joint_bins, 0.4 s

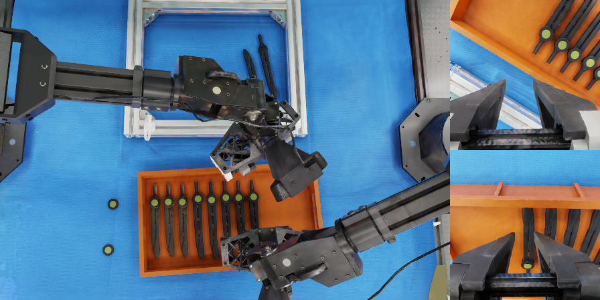R joints 28 26 5 -6 64 -64, -182 -84 36, 12 -3 -99, -9 100 -4, 22. L joints 0 34 -20 -12 68 57, -37 -72 93, -19 -15 -97, -61 80 -1, 29. Camera -162 16 787, 19 -4 -98, 1 -100 4

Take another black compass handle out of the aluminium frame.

122 98 139 128 147 122 83 135 147 91 153 163 159 110
